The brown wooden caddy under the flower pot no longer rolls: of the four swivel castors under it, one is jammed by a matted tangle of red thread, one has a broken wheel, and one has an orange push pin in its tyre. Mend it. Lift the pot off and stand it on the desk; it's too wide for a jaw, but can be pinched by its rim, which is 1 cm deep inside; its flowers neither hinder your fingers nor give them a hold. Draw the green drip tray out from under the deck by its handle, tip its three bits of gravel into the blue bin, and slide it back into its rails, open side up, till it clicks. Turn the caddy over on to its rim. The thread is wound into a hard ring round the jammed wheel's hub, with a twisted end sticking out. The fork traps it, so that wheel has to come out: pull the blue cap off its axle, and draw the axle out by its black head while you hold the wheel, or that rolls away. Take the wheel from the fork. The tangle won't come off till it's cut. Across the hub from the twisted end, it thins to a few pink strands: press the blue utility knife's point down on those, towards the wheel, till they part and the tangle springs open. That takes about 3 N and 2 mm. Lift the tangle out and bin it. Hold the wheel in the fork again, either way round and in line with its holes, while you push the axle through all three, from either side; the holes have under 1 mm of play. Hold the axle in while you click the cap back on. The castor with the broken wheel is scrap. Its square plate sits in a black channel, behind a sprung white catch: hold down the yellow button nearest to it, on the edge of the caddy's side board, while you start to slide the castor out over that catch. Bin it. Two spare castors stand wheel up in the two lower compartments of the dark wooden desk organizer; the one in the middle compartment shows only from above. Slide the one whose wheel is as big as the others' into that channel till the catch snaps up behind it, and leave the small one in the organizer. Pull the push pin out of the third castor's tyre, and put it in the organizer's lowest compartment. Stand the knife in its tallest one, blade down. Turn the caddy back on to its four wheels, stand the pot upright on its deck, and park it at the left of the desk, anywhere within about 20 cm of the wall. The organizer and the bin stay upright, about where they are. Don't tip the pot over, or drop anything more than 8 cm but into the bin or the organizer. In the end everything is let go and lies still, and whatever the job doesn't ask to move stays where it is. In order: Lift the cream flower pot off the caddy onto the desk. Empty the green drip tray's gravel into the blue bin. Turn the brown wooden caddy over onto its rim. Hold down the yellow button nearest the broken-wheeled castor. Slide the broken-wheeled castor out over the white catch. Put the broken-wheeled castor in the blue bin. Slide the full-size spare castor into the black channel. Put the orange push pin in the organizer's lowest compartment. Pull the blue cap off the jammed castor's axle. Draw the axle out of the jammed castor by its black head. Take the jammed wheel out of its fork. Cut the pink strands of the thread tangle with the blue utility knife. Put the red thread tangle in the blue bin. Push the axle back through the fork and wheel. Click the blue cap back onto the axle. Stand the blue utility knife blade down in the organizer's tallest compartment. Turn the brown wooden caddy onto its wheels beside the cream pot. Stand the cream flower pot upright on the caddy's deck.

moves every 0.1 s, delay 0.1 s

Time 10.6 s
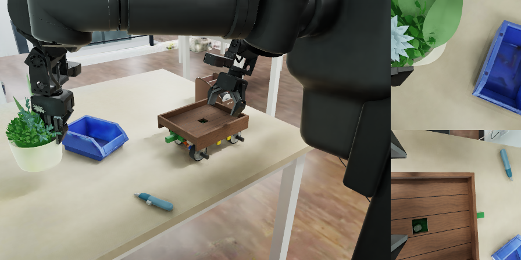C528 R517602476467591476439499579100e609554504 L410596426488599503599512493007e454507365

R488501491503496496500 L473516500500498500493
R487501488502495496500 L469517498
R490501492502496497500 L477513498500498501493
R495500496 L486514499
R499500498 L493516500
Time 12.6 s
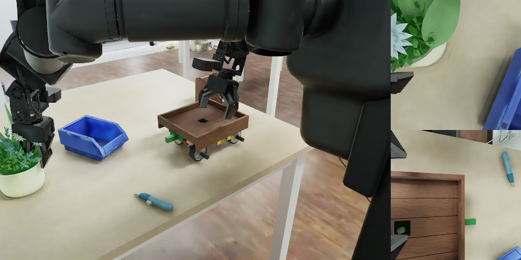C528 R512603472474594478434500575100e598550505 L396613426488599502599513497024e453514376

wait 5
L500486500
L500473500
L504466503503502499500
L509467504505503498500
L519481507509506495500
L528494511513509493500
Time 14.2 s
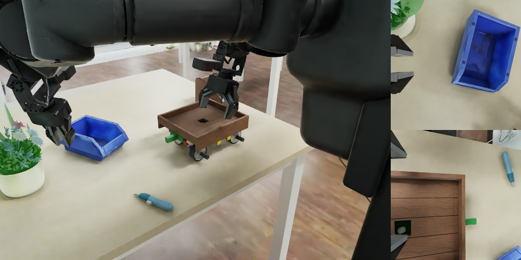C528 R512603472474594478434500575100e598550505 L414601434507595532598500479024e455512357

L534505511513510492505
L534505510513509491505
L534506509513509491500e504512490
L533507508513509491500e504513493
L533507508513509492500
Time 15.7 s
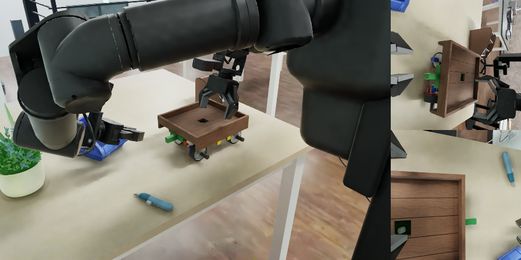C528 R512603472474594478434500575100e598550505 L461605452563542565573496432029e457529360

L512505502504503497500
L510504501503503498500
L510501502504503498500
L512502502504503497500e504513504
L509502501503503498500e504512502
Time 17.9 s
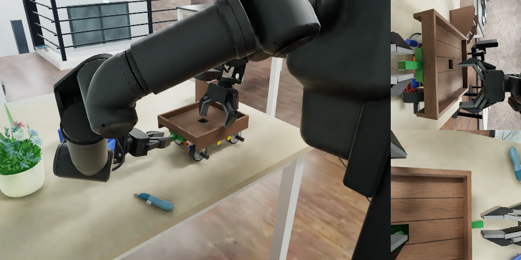C528 R512610472475594478434500576100e599553504 L477614462572526564566501425029e463547374

R500507501 L507504503
R500507501 L506503502
R500506501 L506503502
R500506501 L507503503
R500506501 L506503502
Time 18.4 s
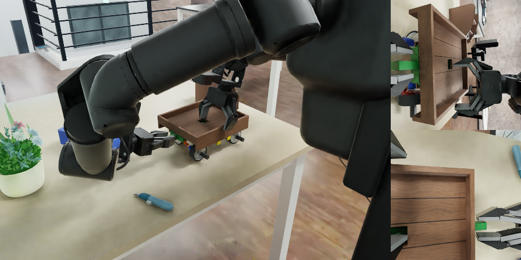C528 R512612472475594478435500576100e600554503 L480615464572526564566501425029e463547376

R500504501 L504502500
R500502501e498497502 L502501499
R500501501500500499470e498496502 L501501499499501500470
R499500502501500499470 L500501499499501500470
R499500502501500500478 L500501499500501500481
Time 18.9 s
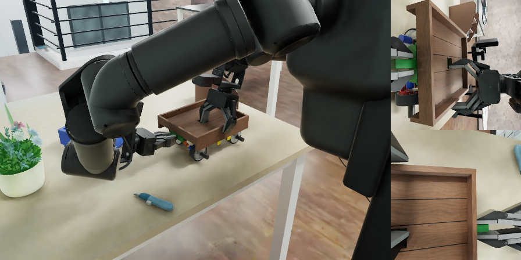C528 R512614473475595479435500576084e600553503 L481615464573526563565501424014e463548376

R499501500500500500487 L500501500500500500487
R499501500500500500487 L500501500500500500486
R499500500500500500487 L500501499500500500486
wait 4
L497500497
L495500495
L487500489
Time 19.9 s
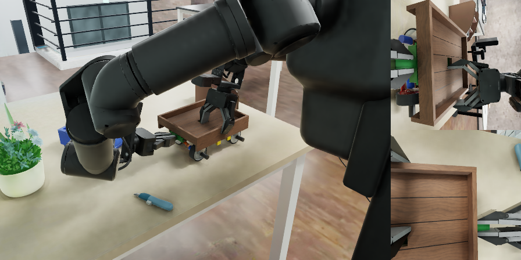C528 R512614472475595479435500576084e599553503 L481615464573526563565501424014e464548376

L480500483
R501501502 L472501477
R501501502 L470502475
R501500502 L472502476
L473501477
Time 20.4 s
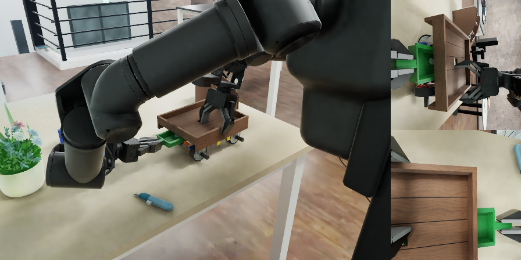C528 R512614472475594478434500575084e599553503 L470615455573526563565501424014e464549374

L473501476
L474501478
L474501478
L473501477
L473502477
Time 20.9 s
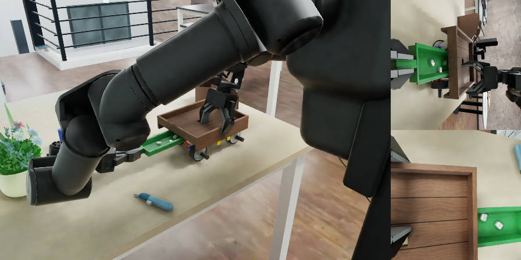C528 R512614472475594478434500575084e599553503 L457615443574526563565500424014e467553374

L483502477500494500490
L491502475499489500490
L492494476499487500490
L493488489499484499490
L494481502500483499490e490466455
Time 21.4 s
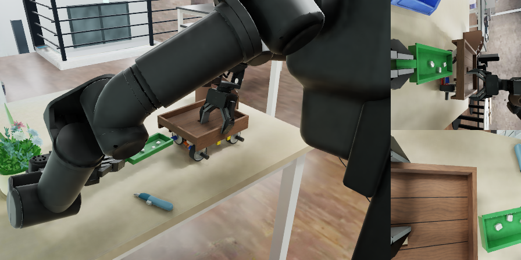C528 R512614473475595479434500576084e599553503 L448614433559527576579500439014e466549363

L493477510500483499490e493467461
L492473516502482500490
L493474515501482500490
L493474515501483500490
L494475515500483499490
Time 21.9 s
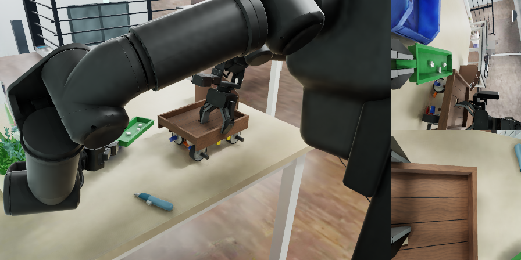C528 R512614473475595479435500576084e599553503 L443604438533527591594500466014e463535347

L495478516500482499490
L497479516501483500490
L499481517501483500490
L498482517501482500490
L500483518501483500490
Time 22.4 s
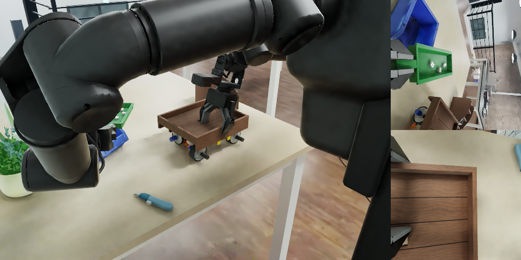C528 R512614473475595479435500576084e599553503 L439596446500528596600500500014e464525340

L501484518501483500490
L501484518501483500490
L501484518501483500490
L500484519501483500490
L501484520501483500490
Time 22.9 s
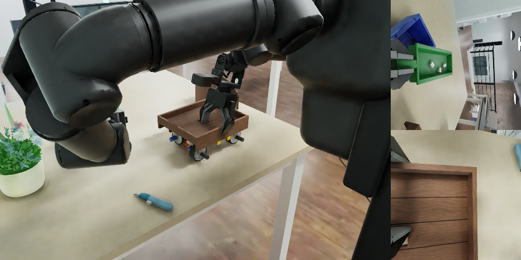C528 R512614473475595479435500576084e599553503 L438590453468528591594500533014e464524339

L501484520501483500490
L501484520501483500490
L502488514510486485490
L503492507520488471490
L501499500523488467490
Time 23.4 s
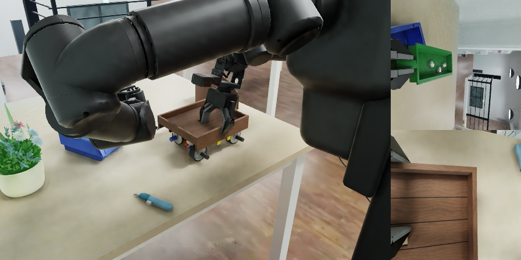C528 R512614473475595479435500576084e599553503 L437585460447528580579483559014e462528344

L503500501523489466490e505516500
L503500501523489466490e506515499
L502498500523488466490
L503498501523488466490
L502495502524489467490
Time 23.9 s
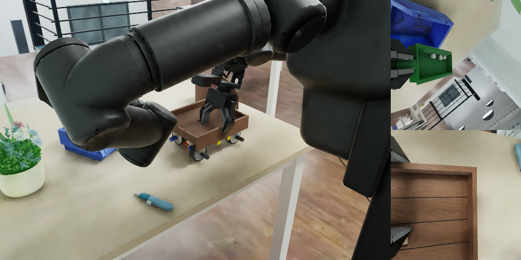C528 R512614473475595479435500576084e599553503 L437586460446529579534421551014e464534345

L502495503521490470490
L501494502519490473490
L500493502519491475490
L500493502519491475490
L498493502518491475490e516517484
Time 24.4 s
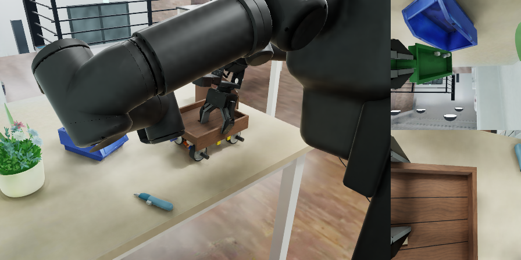C528 R512614473475595479435500576084e599553503 L438586460447529580478404520014e466537343

L498493502518491475490e537544476
L498499497520489471490e554562474
L494501492521487468490e568569479
L490501489521486468490e576569490
L490499490520486471490
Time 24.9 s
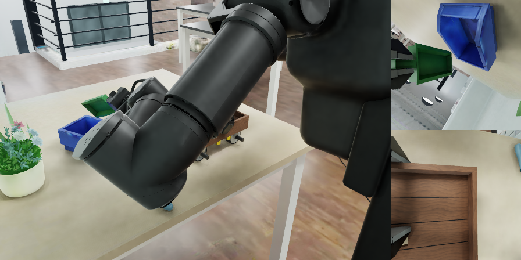C528 R512614473475595479435500576084e599553503 L439586461448529581432429482014e484557338

L494496496512492485490
L496495499504497496490
L498496500e503503502
L499496501e503503502
L499495501
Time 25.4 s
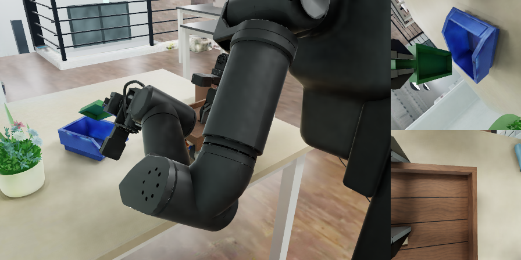C528 R512614473475595479435500576084e599553503 L438586460447529580424441471014e499568339

L499496501
L499496501
L499496501
L499496501
L499496501
L499497501
L499498501
hold
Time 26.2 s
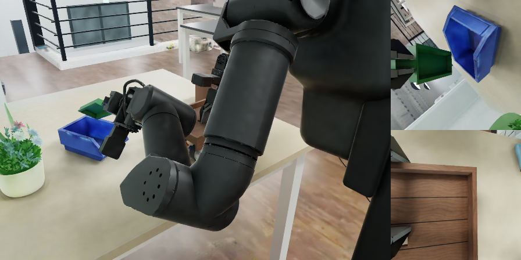C528 R512614473475595479435500576084e599553503 L438585460447528580425441470014e498568339

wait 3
L500500500489506517490
L500500500479512533490
L503502501474514538490e465471493
L504505500473514538490e470474498
L504505501474513537490
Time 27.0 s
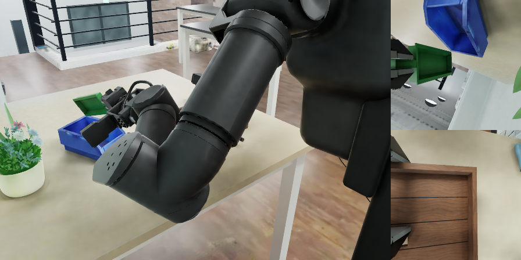C528 R512614473475595479435500576084e599553503 L437583460446527580464407507014e485557337

L502504500473513538490
L503504500473514538490
L502504500474514538490
L501505499474513538490e488484502
L500505499474513538490e491486501
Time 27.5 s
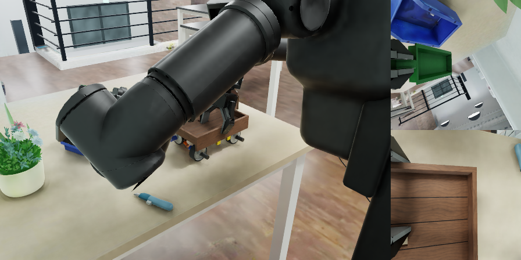C528 R512614473475595479435500576084e599553503 L438583461447527580530417547014e474545338

L498504498474513538490
L497502498474513538490
L498501499474513539490
L498500499475513539490
L499502496486512522490
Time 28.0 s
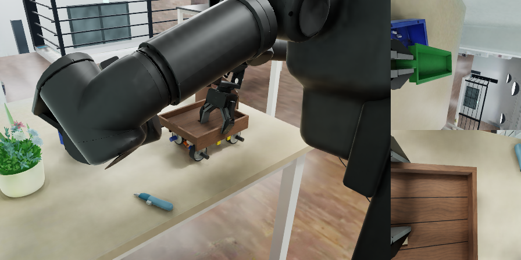C528 R512614473475595479435500576084e599553503 L438585461447527580580486558014e469536338

L499505492496511506490
L500510486500514500490
L502515482499517500490
L500516479498517500490
L500515480499518500490
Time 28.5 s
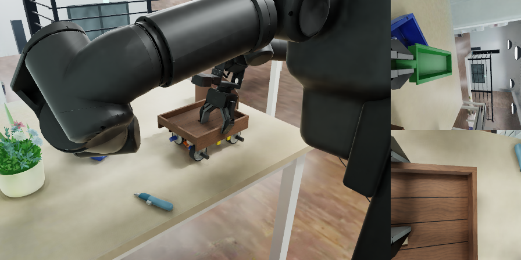C528 R512614473475595479435500576084e599553503 L439587456467526591594500534014e467528336

L500515480499518500490
L499515480499518500490
L500514480500518500490
L499514481500517500490
L501517481500517500490
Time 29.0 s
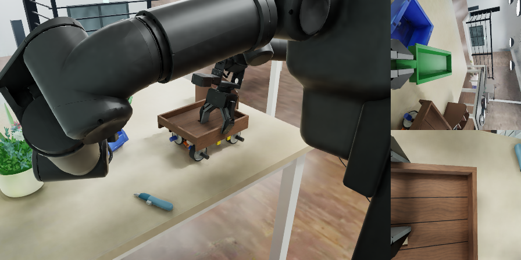C528 R512614473475595479435500576084e599553503 L441593447501526596600500499014e467528336

L502517482500518501490
L505520482500518501490
L505521482501517501490
L507524482501517500490e511537513
L507524483501517500490e511538518
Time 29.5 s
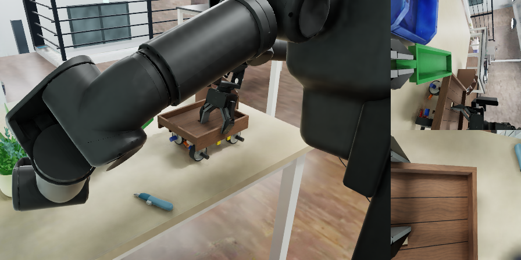C528 R512614473475595479435500576084e599553503 L447605437538527589592500461014e470541341

L501514490501509500490
L500511493501508501490
L504512490501511501490
L504515491500510500490
L501509494500505500490
